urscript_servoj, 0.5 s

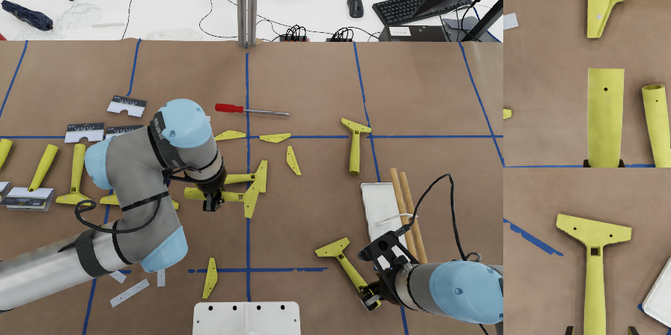R joints 6 -96 131 -81 93 56, 164 -292 81, 0 1 -100, 51 -86 0, 53. L joints -30 -130 -100 -86 -118 -154, 376 69 115, -8 -10 -99, 99 -11 -7, 24. Camera 188 6 779, 36 -2 -93, -2 -100 2
servoj([0.1060, -1.6770, 2.2921, -1.4123, 1.6218, 0.9696]) # right
rq_move(102) # right
servoj([-0.5226, -2.2681, -1.7436, -1.5084, -2.0528, -2.6963]) # left
rq_move(184) # left

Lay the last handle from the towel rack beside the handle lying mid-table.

servoj([0.1046, -1.6794, 2.2911, -1.4086, 1.6210, 0.9656]) # right
rq_move(103) # right
servoj([-0.4227, -2.2491, -1.6073, -1.6184, -1.8702, -2.9327]) # left
rq_move(255) # left
